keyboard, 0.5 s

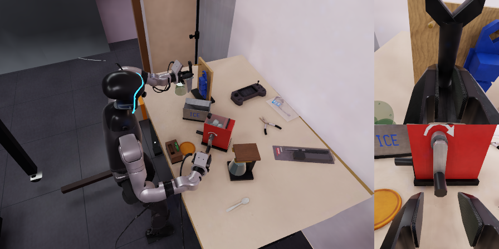R 84 904 565, 36 21 91, 93 1 -37, 39. L 21 780 1007, 88 12 46, 47 -6 -88, 15. Camera 965, 0 77 64, 100 0 0

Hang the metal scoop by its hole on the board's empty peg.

R> x1 L> a1 f5 w2 j1 x15
